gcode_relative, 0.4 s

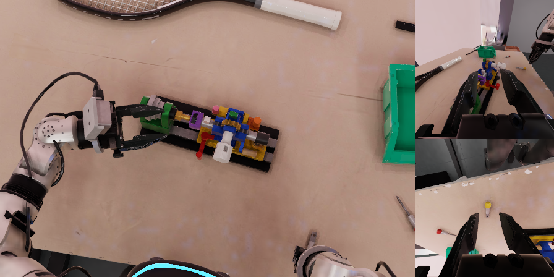R 157 -179 60, 15 0 -99, 12 99 1, 36. L 311 113 145, 35 -94 3, -94 -35 2, 38. Camera 81 -19 936, 27 6 -96, 22 -98 0

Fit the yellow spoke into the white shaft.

T1 G91 G1 X1.9 Y-0.1 Z-21.2 A-0.4 B0.2 C0.2 S36.7
T2 G91 G1 X0.0 Y0.0 Z0.0 A0.0 B0.0 C0.0 S39.1
